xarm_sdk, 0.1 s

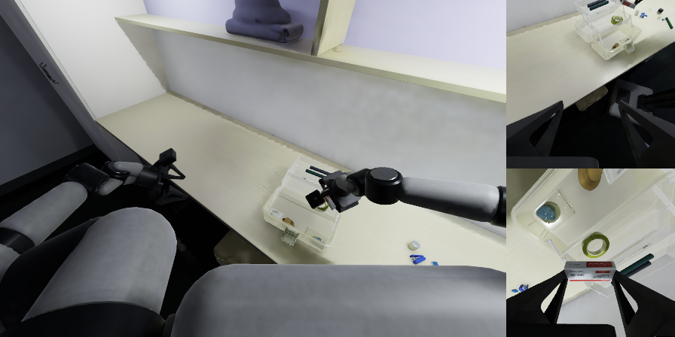R 450 -203 158, 29 -6 -95, 88 40 25, 70. L 462 292 200, 22 -71 -67, -94 -33 4, 90. Base. Camera 62 58 682, 71 1 -71, 1 -100 0
right.set_servo_cartesian([450.4, -203.5, 157.8, 165.5, 9.9, 111.6])
right.set_gripper_position(657)
left.set_servo_cartesian([462.0, 291.7, 199.9, 176.7, -47.7, -68.3])
left.set_gripper_position(845)
base.move(0.0, 0.0, 0.0)

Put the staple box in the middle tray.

right.set_servo_cartesian([466.3, -180.9, 157.9, 165.4, 11.9, 119.1])
right.set_gripper_position(561)
left.set_servo_cartesian([462.0, 291.6, 199.6, 176.5, -47.7, -68.2])
